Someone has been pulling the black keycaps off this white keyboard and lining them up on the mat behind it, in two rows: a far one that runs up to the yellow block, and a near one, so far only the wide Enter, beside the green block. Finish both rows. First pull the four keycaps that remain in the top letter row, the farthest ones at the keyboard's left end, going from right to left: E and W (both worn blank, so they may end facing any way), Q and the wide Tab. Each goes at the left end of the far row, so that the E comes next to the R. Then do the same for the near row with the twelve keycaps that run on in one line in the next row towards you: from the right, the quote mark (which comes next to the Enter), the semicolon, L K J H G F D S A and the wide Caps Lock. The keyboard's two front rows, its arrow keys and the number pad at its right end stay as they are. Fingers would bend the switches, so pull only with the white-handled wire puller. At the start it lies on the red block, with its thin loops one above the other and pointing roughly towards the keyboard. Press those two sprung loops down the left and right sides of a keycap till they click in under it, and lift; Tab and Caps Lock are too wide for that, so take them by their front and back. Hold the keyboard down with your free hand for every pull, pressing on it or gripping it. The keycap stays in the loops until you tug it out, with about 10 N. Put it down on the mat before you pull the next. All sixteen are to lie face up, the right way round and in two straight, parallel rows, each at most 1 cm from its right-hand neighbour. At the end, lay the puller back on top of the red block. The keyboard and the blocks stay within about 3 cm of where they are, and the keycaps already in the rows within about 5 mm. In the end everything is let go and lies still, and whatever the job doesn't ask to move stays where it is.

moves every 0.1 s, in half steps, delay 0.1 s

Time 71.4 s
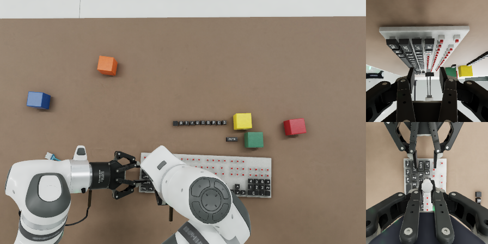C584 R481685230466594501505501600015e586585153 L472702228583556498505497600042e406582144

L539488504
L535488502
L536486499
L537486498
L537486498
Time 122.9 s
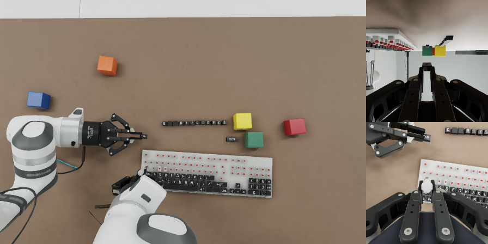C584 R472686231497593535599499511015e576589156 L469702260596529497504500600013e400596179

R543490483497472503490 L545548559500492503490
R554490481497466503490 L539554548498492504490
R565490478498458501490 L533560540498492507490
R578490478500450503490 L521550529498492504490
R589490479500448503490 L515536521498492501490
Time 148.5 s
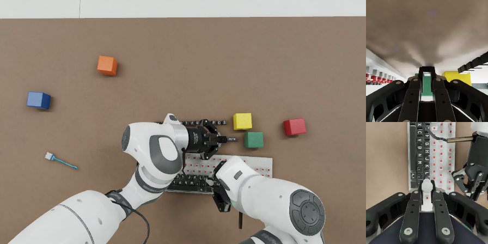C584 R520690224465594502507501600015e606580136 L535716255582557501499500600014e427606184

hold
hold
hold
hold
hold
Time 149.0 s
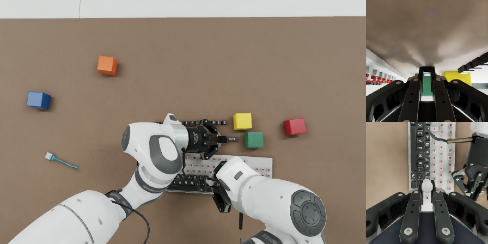C584 R520690224465594502507501600015e607580135 L535716255582557501499500600014e427606184

hold
L499502498500500500514
L499500498500500500514
L499498498500500500514
L499496498500500500507
R502506499 L499484498
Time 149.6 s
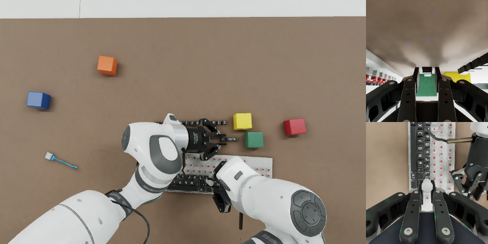C584 R520690224465594502507501600015e607580135 L535716255582557501499500600027e427606184

R502510499 L499472498
R502512499 L478450489
R501514502 L461430480500502500500
R500512503 L461428478
R498510504 L445426455500504497500
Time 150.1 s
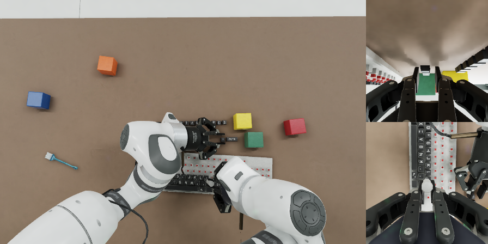C584 R521691223465594501507501600015e607580135 L533714256581559501499499600028e426604182

R497508505 L430430436499506496500
R497508505 L417434423497506497500
R497506505 L430442433499506496500
R497506505 L428446427502506496500
R497506505 L430452420503506495500
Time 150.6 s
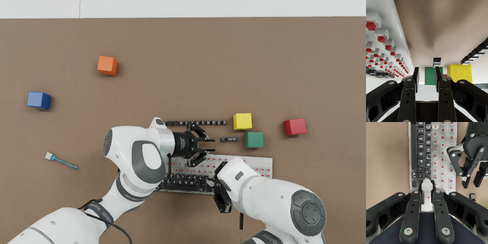C584 R521691223465594502507501600015e607580136 L522708248580559498501501600028e421596174

R495506504 L425456411503506495500
R495504504 L438458427504504492500
R497504503 L445462426505504491500
R497502503 L455466429505504491500
R496500501 L460472429506504492500
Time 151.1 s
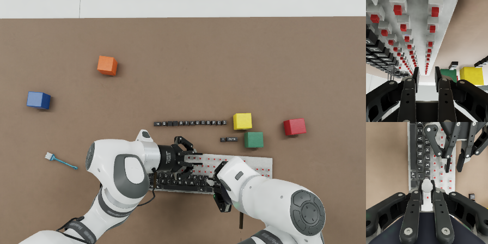C584 R521692224465594502507501600015e606580136 L513708237580560495504503600028e417591166

R496498501 L464472437506502492500
R496498501 L470470444506502492500
R496498501 L479466458507502489500
R497500503 L487468465507502489500
R498502501 L493472469507502489500
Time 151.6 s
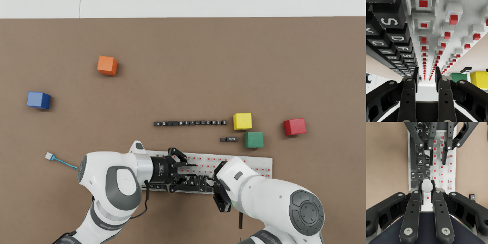C584 R520692224465594502507501600015e606580136 L509709229579560494505503600028e415588161

R498504501 L497476471508502491500
R498506501 L500476472508502491500
R498506501 L502478470506502492500
R500506500 L501482466506504492500
R500506500 L499482467506502492500
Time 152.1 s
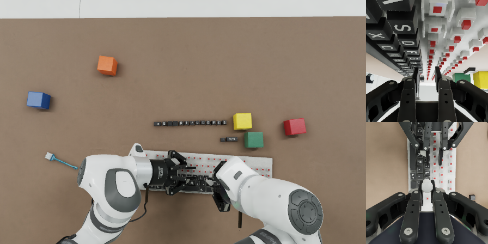C584 R520693224465594502507501600015e605580137 L509710227580560493506503600028e415588161

L499482473506502492500
L497480474506502492500
L497480474505502493500
L497480474505502493500
L497480474505502493500
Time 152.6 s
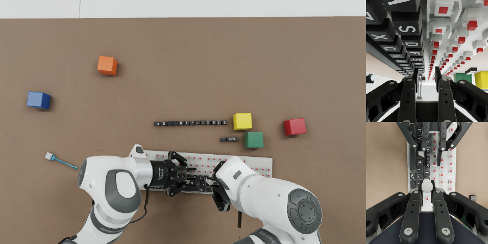C584 R520693224465594502507501600015e605580137 L509710227580559494506502600028e415588161

L497482477505502493500
L497484484505502496500
L498486494
L498486507
L500488513
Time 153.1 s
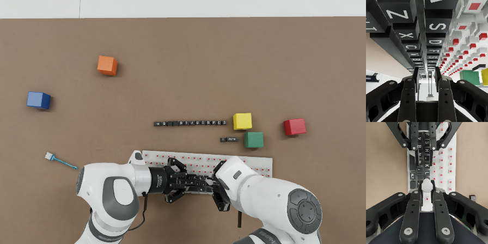C584 R520693224465594502507501600015e605580137 L509709222581558493508500600028e415587157

L502494512
L504500507
L504502505
L505502503
L505502503
L505502503
L505502503
L505502503
L504502505
L504502505
L504504505
L503504503
L503506503
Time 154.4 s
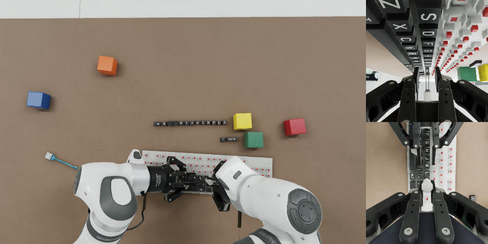C584 R520693224465594502507501600015e605580137 L508707224582557495507499600028e414586157

L501506502
R503508500 L503512500
R503516500 L503516500
R503524500 L501516502
R506530501 L501514502
R506530501 L501510502
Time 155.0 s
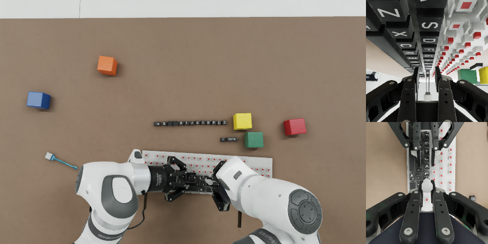C584 R520694224464593502507500600015e605580137 L509709224582557494507500600028e415587158

R503522500 L500510503
R500508500 L500512503
R503506500 L500512503
R503506500 L498516501
R503502500 L498516501
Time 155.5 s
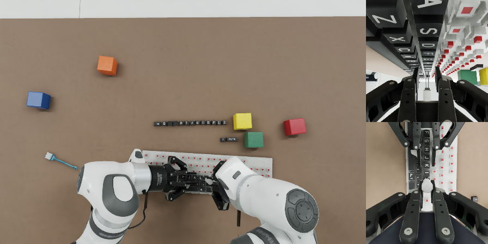C584 R520696224464593503507500600015e604580138 L509710224582557494507500600028e415587159

R503496500 L496516501
R503496500 L496516501
R503496500 L496516501
R503496500 L496516501
R503496500 L496516501
R503496500 L496516501
R503496500 L496516501
R503496500 L496516501
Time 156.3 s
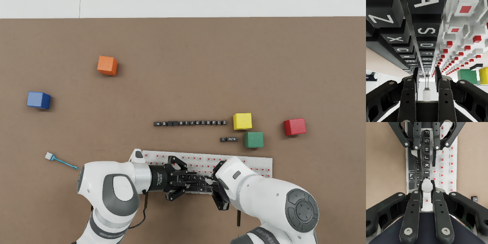C584 R520696224464593502507500600015e604580138 L509710224582556494507500600028e415587159

L496516501
L496516501
L496516501
L496516501
L496516501
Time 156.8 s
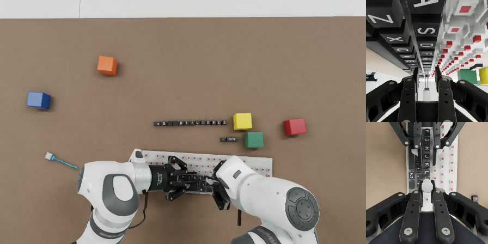C584 R521696224465594502506501600015e604580138 L509710224582556494507500600028e415587159

L496516501
L494516499
L494516499
L494516499
L494516499
R498476501 L494516499
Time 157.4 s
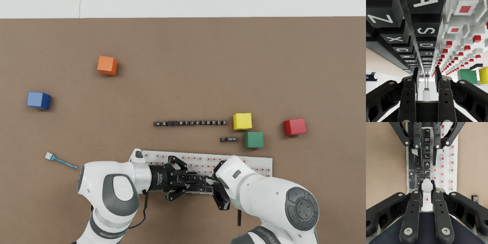C584 R521696224465594501507501600015e604580138 L509710224582556494507500600028e415587159

R498454501 L494516499
R498442501 L494516499
R500434500 L494516499
R505438496 L494516499
R509448492 L494516499
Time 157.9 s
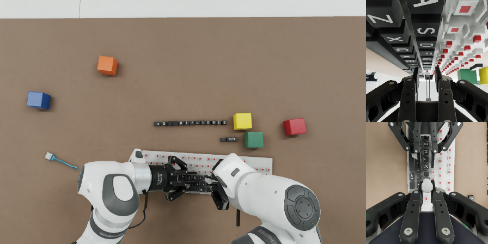C584 R519689225466594501507502600015e605580137 L509710224582556494507500600028e415587159

R510466490 L494494499
R508480491 L494472499
R508488491 L507454499500500503514
R508492494 L516440497500500503514
R508492494 L513442494498500504513
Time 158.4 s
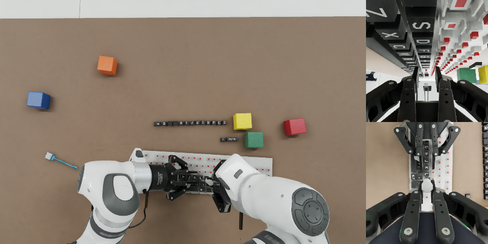C584 R519686225465594501507502600015e607580135 L510709225583556494507499600035e415587159

R508492494 L520450489
R508492494 L523458484
R506494492 L526466484499500506500
R506498492 L524470485499500506500
R505500493 L518474488499498506500
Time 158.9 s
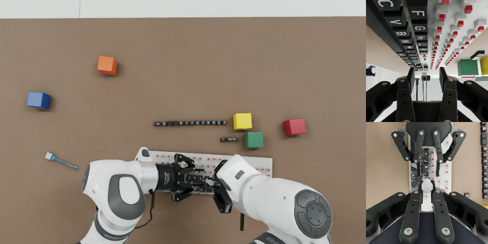C584 R520685224465594502507501600015e608580134 L516704225583555494508499600042e415587158

R505502496 L511478491498498507500
L509480492497498505500
L511482494497498505500
R498502504 L515484493498498504500
R498502504 L518486493499498506500
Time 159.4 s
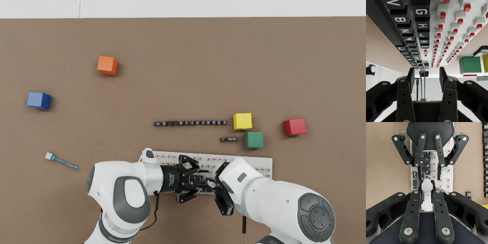C584 R521685223465594502507501600015e609580133 L519702224583555494508499600042e416587157

R498502504 L515486493497498505500
R498502504 L509488495497496505500
R498502504 L506490498497496505500
R498502504 L503490497
R498502504 L503490497
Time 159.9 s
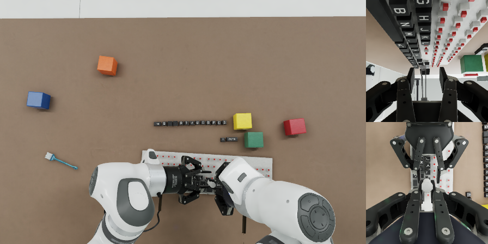C584 R521685223465594502507501600015e609580133 L520702224583556494508498600042e416587157

R498502504 L503490497
R497502503 L502490496
R497502503 L499492496
L496494495
L495494497
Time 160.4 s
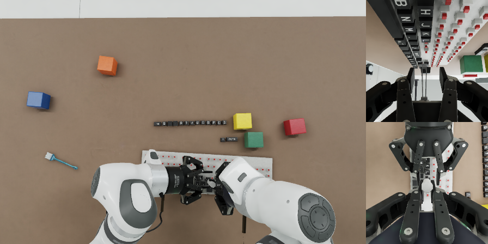C584 R521685224465594502507501600015e609580133 L521701224582557495507500600042e417587157

L493494498
L493494498
L495494497
L495496497
L495500497
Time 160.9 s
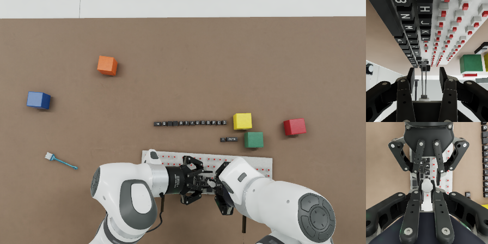C584 R521685224465594502507501600015e609580133 L521700224582557495507500600042e417587156

L493502495
L493504495
L493504495
L496502498
hold
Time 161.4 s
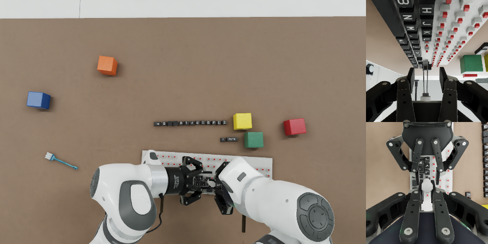C584 R521685224465594502507501600015e608580133 L521701223581558495507500600042e416587156

hold
hold
L500500500500502497460
L500500500499502498460
L500500500499502498460
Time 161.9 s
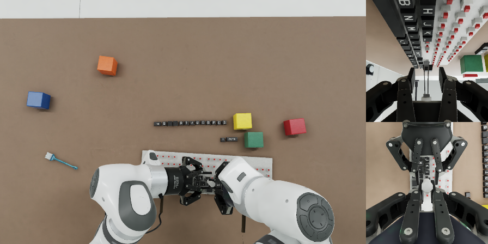C584 R520685224465594502507500600015e608580133 L520701223581558495507500600025e416587156

L500500500500502497475
L500500500499500498486
L500500500500500497486
L502500499502500499486
L503500500
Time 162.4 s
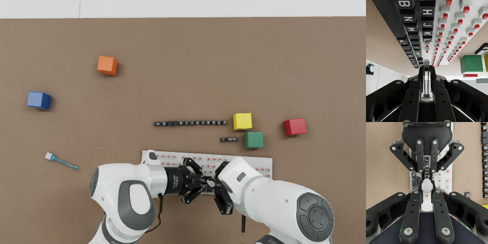C584 R520685224465594502507500600015e608580133 L520701223581558494507500600013e416587156

hold
hold
hold
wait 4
R502480499 L501506502
R502458499 L501514502
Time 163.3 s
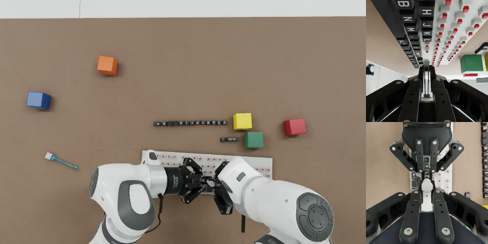C584 R520685224465594502507500600015e608580133 L520700223582557495507499600013e416587156

R502438499 L500522500
R503420500 L498530501
R504426502 L483532504
R509444498 L471528506
R516468495 L464514532
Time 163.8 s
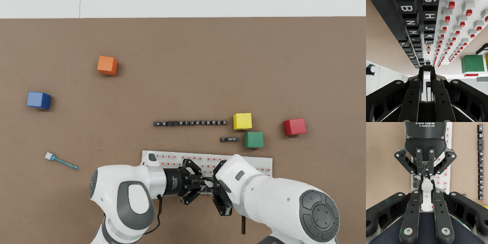C584 R518676225464593500505501600015e609580133 L519702223582557495507499600013e416587156

R519484492 L459502551498496501490
R521488491 L478500575
R521490491 L498500589498498501490
R518490490 L517504597
R508504491 L540520599494498502490
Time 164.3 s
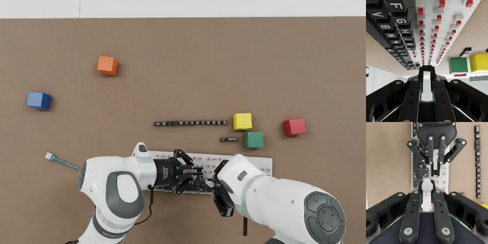C584 R519675225465594501506501600015e610580131 L514700233582557499504496600013e415588160

R496520493 L551534600491496502490
R488534494 L557546601493496504490
R480550501 L559558594493494504490
R475558507 L559562581494494505490
R472560510 L554562567495496507490
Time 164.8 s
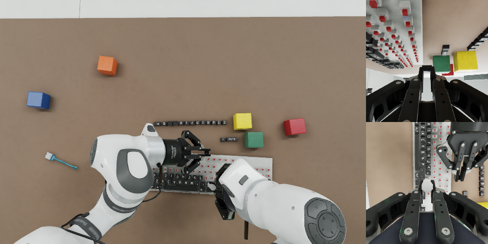C584 R520678223466594502507501600015e610580131 L522703247584555499503498600013e418594171

R469558512 L550556555495496507490
R469546512 L540544542495496507490
R469542512 L531542534495496507490
R469538510 L524542529496496508490
R471536508 L520544525496494508490
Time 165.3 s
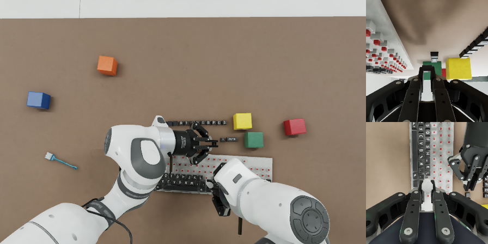C584 R519685223467594502508500600015e607580133 L527708252584554499502499600013e421599178

R472534507501496504490 L519544523496494508490
R474534506501496504490 L521544522498494507490
R475530507501496504490 L518536522497496505490
R475524507501496504490 L516530520497496505490
R475520507499496506490 L515526521498496504490
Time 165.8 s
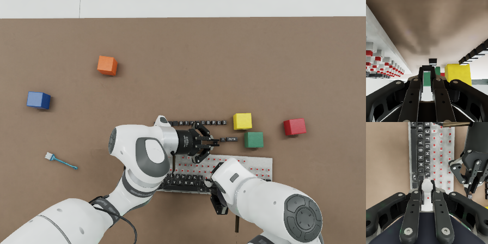C584 R519688223467595502508500600015e606580135 L528711252583555500501499600013e423601180

R477518506501496507490 L514524520498496504490
R477516506499496506490 L512524518498496504490
R478518508 L512530518498496504490
R482516507 L510534515498496504490
R486512509 L507528512
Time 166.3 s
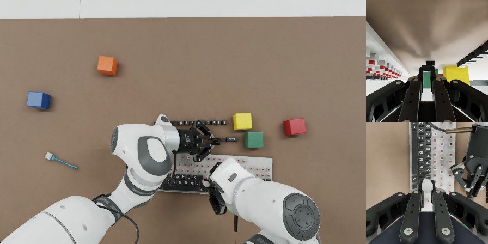C584 R517689223466594502506500600015e605580136 L529713253583556501500499600013e423602182

R491504508 L505520509
R495498507 L502510509
R498492504 L502506509
R501494502 L501504507
R502496499 L501504507
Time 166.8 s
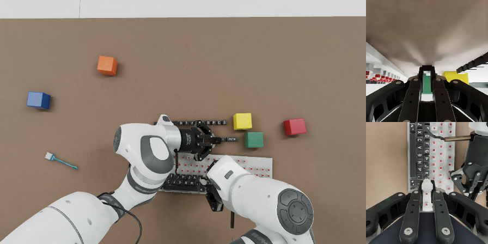C584 R515690225465594502506500600015e603580138 L530715254583556501500499600013e424604183

R502498496 L501506504
R502498496 L501504504
R502498496 L501504502
R502498496
R502498496 L499504498
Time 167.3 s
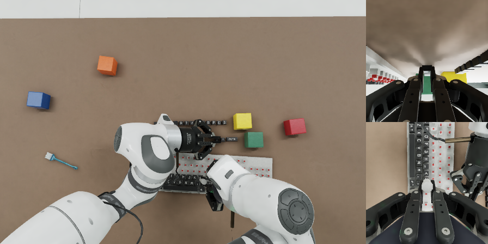C584 R515690225465594502506500600015e603580138 L530715255582557501499499600013e425604183

R502498496 L499504498
L499504498
L499504498
L499504498
L499504498
L499504498
L499504498
L499504498
L499504498
L499504498
L499502498498502501514
L499502498498502501514
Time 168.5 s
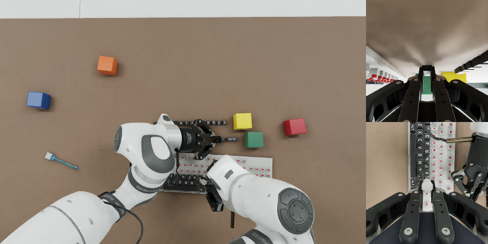C584 R515690224465594501506501600015e603580138 L530715255582557501499500600013e425604183

L499500498498500501514
L500494500500500500507
R500500500 L500500500
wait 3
L500496500e499498498
L500490500e499496496
L500488500e498494494
L500488500e498494494
L500488500
L500488500
L500488500
L500488500
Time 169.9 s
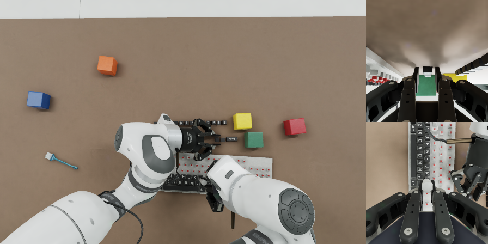C584 R515690224465594501506501600015e604580137 L530716255582558500499500600028e425604183

L500488500
L499488498
L499488498
L499488498
L499488498
L499490498
L499494496
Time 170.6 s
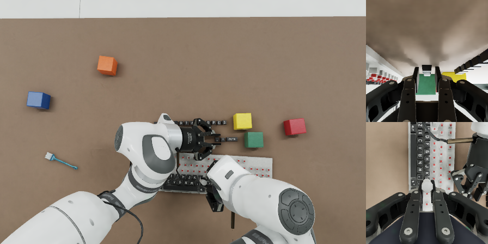C584 R515690224465594501506501600015e604580137 L530715255582558501499500600028e425604183

L499498496
L498500494
L498502494
L498502494
L498502494
L498502494
L499500496
hold
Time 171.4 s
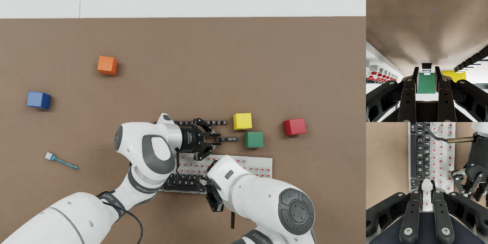C584 R515690224465594501506501600015e604580137 L530715255582558501499500600028e425604183

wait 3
L499496498
L500496500
L498494501
R501504502 L498484501
R503508500 L498474501
R503510500 L480456491500502500500
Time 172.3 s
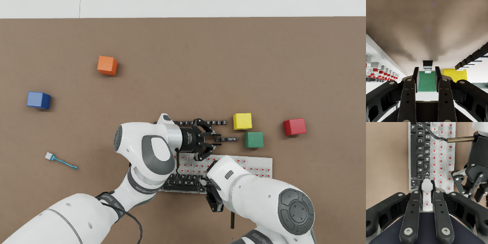C584 R515690224465594501506501600015e604580137 L531713255582557501499500600028e424602181

R503514500 L458444480
R501510502 L456454481498504501500
R499508506 L438464468
R498506507 L429474457500504503500
R498504507 L420480446
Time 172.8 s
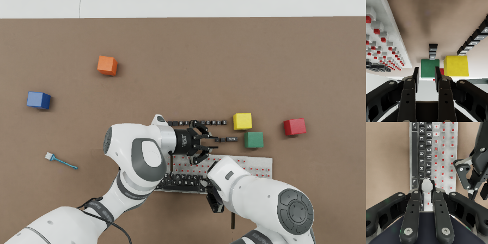C584 R516691223466594501506501600015e604580137 L524705251582557499501501600028e420596174

R498504507 L435484458501504502500
R498504507 L435486452503504500500
R498504507 L436490449504506499500
R497504505 L431492440506506498500
R498504504 L445492457507504496500
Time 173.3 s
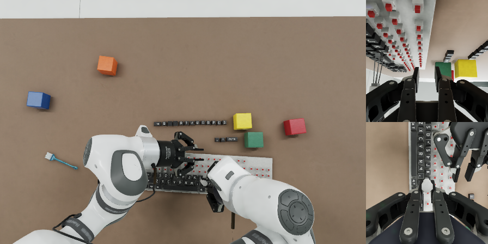C584 R516691224465594501506501600015e604580137 L514703241581559496503503600028e416591166

R497504503 L453496455507502496500
R497504503 L463498455509502495500
R497504503 L469500456508502494500
R497502503 L473500460506502495500
L476496471506502495500
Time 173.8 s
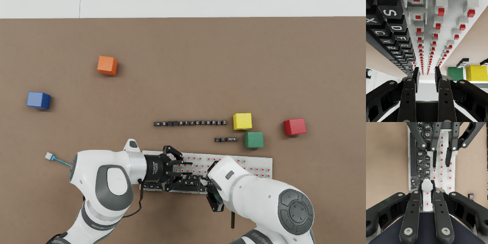C584 R516691224465594502506501600015e603580138 L505705230580559494505503600028e413587158

L484492487508502494500
R498500501 L495494494508502494500
R498502501 L502496499508502494500
R498504501 L506500498508502494500
R498506501 L509500498508502494500
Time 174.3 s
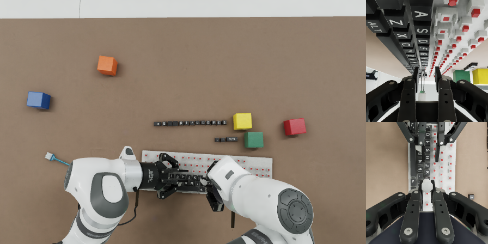C584 R516692224465594502506501600015e603580138 L502707226580559493506503600028e413586155

R498506501 L510502497508502494500
R498506501 L512504496508502494500
R500504500 L514502499509502495500
L514498501509502495500
L513496507507500496500
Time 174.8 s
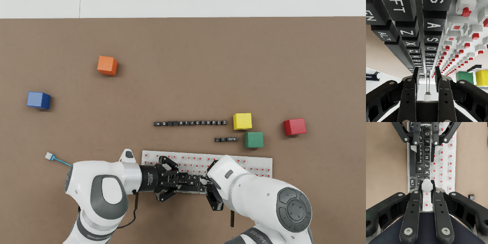C584 R516693224465594502506501600015e602580138 L502708223581559493507503600028e413586155

L513494510507500496500
L513494510507500496500
L513494510507500496500
L510496510507500496500
L508498509
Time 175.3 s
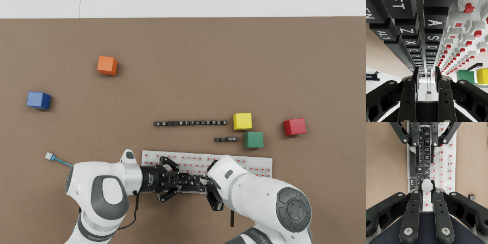C584 R516693224465594502506501600015e602580138 L503708223581558494507501600028e413586155

L506500508
L505500506
L505500506
L504500505
L503502503
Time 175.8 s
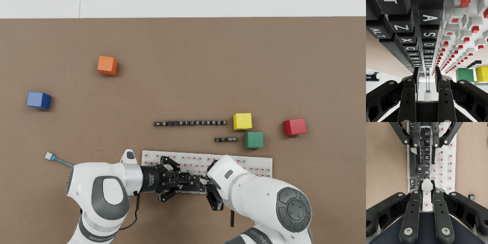C584 R516693224465594502506501600015e602580138 L504707224582558495507499600028e413586155

L503502503
hold
hold
hold
hold
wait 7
